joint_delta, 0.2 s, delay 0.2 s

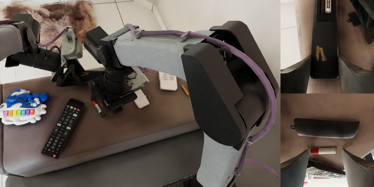R joints 24 115 75 -50 -6 98, 309 -31 16, -4 10 -99, -96 -28 1, 58. L joints -12 138 102 -51 61 86, 421 5 19, -16 -86 -49, -98 18 0, 46. Camera 68 5 578, 39 -26 -88, -30 -94 15

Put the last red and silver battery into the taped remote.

R501497503507503505501 L499505510487486506484
